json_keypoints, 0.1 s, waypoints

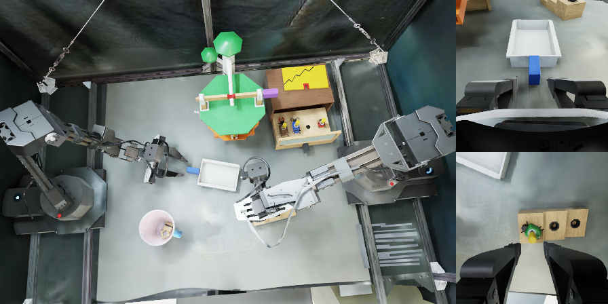R -101 -100 105, 1 -1 -100, 12 -99 1, 28. L 74 126 27, -25 -85 -46, -96 27 1, 38. Camera -184 -12 1019, 28 -1 -96, -9 -100 -1
{"right": {"points": [-101.9, -99.8, 224.5, -103.8, -76.7, 104.4, -98.3, -124.2, 104.7]}, "left": {"points": [103.6, 228.2, 82.2, 45.8, 133.8, 27.6, 101.2, 118.0, 26.8]}}

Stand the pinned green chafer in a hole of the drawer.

{"right": {"points": [-101.9, -101.8, 223.7, -103.7, -78.1, 103.6, -98.2, -125.6, 103.7]}, "left": {"points": [104.0, 227.8, 82.8, 45.5, 134.0, 27.7, 101.5, 117.8, 26.8]}}
